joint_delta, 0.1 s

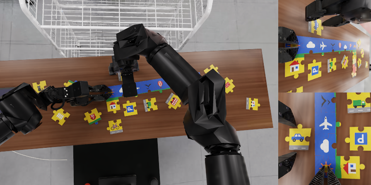R joints -71 -5 94 -37 40 -57 54, 496 -60 50, 0 -2 -100, -11 99 -2, 62. L joints 137 134 102 -94 33 14 -32, 411 5 59, 8 -77 -63, -99 -10 -1, 6. Camera 301 -30 929, 12 -10 -99, -7 -99 9

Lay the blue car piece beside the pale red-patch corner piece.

R500500498501495503505493 L500500497501499508500499
